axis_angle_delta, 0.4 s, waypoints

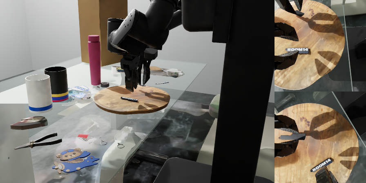R 258 -84 66, -2 20 -98, 57 81 15, 20. L 242 55 79, 0 -25 -97, 1 97 -25, 28. Camera -255 1147 481, 38 -87 -33, -92 -40 1

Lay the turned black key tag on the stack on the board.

right position: -1.5 0.7 5.8; rotation: 0.71 -0.30 0.63 32.8; gripper: 1.4
left position: -0.3 0.9 5.6; rotation: -1.00 0.00 0.01 26.9; gripper: 2.8
